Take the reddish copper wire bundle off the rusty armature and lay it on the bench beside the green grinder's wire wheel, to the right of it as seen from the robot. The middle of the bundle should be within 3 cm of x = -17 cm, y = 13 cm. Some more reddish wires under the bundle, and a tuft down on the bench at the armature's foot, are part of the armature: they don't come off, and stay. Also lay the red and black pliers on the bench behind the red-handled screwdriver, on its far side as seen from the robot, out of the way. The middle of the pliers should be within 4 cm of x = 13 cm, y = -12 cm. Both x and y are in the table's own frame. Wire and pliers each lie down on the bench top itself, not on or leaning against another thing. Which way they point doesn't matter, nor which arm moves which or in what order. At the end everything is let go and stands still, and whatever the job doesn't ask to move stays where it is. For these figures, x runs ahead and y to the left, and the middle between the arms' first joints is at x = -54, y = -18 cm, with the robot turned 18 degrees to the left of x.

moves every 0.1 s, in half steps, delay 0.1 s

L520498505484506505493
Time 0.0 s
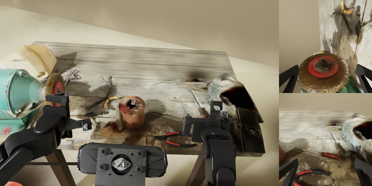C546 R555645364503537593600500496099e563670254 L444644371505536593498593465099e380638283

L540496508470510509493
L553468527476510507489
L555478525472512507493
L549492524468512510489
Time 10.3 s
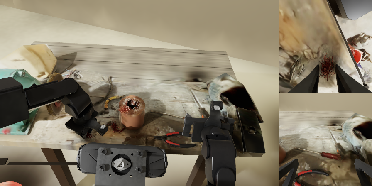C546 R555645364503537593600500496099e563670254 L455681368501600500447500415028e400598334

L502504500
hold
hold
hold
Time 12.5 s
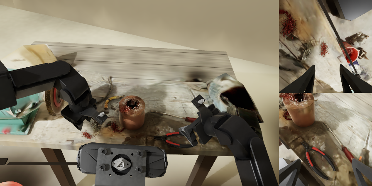C546 R545655364454568557568486572090e598651272 L455662365501600500448500415042e396586334

R514528507485470481500 L498498498
R516530509483472481500
R516530509483472481495
R516530509485472481495
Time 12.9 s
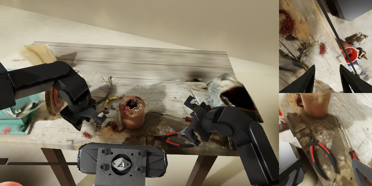C546 R542660364449578538547488587086e603643282 L455662365501600499448500415042e396585333

R518532507485472481500e535436554
R520532507483472481500e531432559
R526532507485474479500
R525528511487480485500
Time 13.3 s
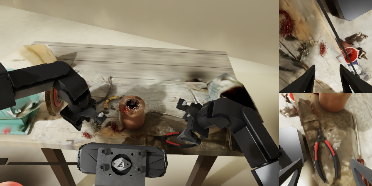C546 R541664364451585519525492596085e605635292 L455662365501600499448500415042e396585333

R518524505487484489500
R514520507489486489495e510456538
R506516506492486490495e508454540
R514516505491486488500
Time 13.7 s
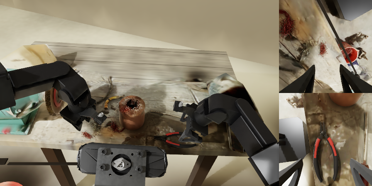C546 R540667364453588509513497599080e605630299 L455662365501600499448500415042e396585333

R524518505491488488500
R520514507494496492500 Le502490502
R510506505 Le502490502
R504500502e504488504 L498494504
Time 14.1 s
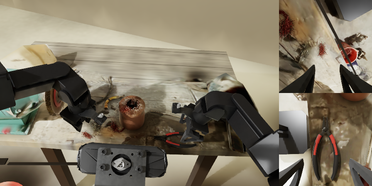C546 R542670365457590503508500600080e605626303 L455663364500600498448499415042e396585334

Re504488504 L500494506
R508498504 L502496504
R512496505
R510498503
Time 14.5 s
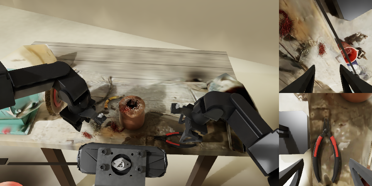C546 R541670365456590503507500600080e605625304 L455662365500600499448499415042e396585334

R510500501
R510502500
R510502501
R510502501
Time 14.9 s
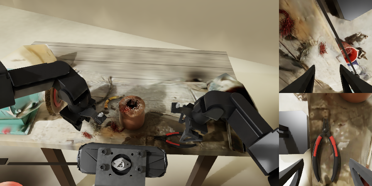C546 R542670365457590503508500600080e605625304 L455662365501600499448500415042e396584334

R506502500
hold
hold
hold
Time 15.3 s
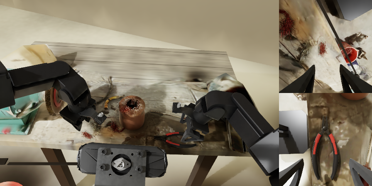C546 R542670365457590503508500600080e605625304 L455662365500600499448499415042e396584334

hold
R498512498
R496526496
R494534496
R490540493
R482538493
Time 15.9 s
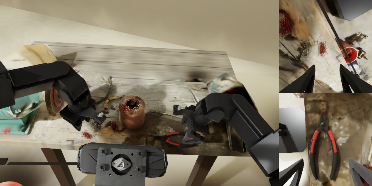C546 R546675365460591504509499600080e605626303 L455662365500600499448500415042e396584334

R476532497
R470526498498498506500
R462522498498498506500
R456518496498496508500
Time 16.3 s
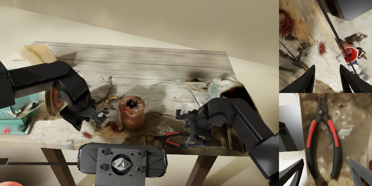C546 R548679365461592505510499599080e605627301 L455662365500600499448500415042e396584334

R452514496498496508500
R450512497498496508500
R446510497499494510500
R446510497499496510492
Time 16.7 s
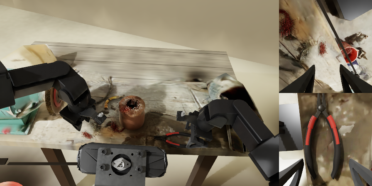C546 R549680365461592505510499599080e605628301 L455662365500600499448500415042e396584334

R448508497498496508492
R448506495498494508485
R446506497499494510485
R448506499498496508485
